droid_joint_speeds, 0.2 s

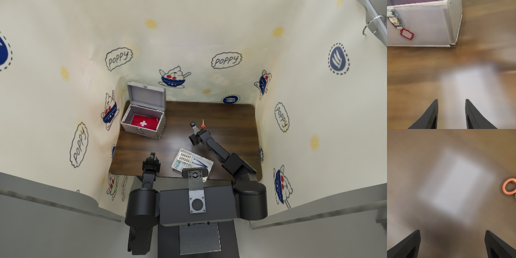R joints -30 13 45 -83 -28 -12 68, 490 -36 67, 42 24 -88, 50 -87 0, 66. L joints -17 -12 0 115 1 -4 -39, 353 240 96, 85 -2 -53, -14 -97 -18, 29. Camera -112 20 1296, 48 -3 -88, -7 -100 0

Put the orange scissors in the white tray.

[-0.12, -0.11, -0.14, 0.30, 0.02, -0.18, -0.01, 0.34, 0.00, 0.00, 0.00, 0.00, 0.00, 0.00, 0.00, 0.70]
